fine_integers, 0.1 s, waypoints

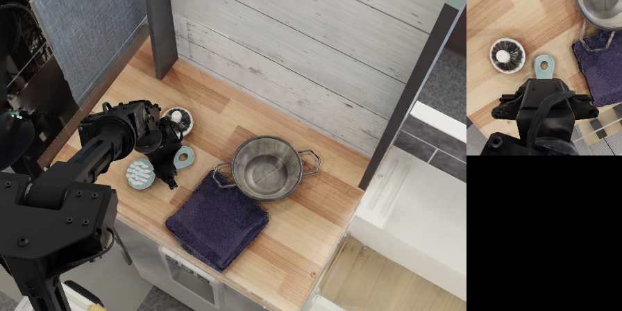R 280 108 14, 13 -7 -99, -51 -86 -1, 23. Camera 26 -166 849, 35 22 -91, 53 -85 0
28010,10826,1439,29877,-8258,2286,2331

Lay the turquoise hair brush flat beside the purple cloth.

28010,10826,1439,29857,-8261,2265,692
